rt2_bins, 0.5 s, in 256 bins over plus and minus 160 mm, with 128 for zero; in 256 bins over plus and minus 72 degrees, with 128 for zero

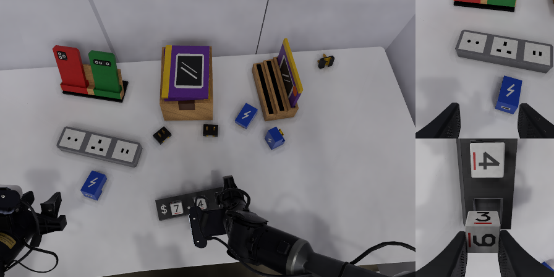R 234 -92 63, 42 2 -91, 90 9 42, 25. L 250 276 166, 70 -8 -71, -10 -99 1, 47. Camera 100 -34 799, 37 -3 -93, -7 -100 0

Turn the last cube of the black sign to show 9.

0 128 128 128 128 128 128 220 128 128 129 128 128 128 133
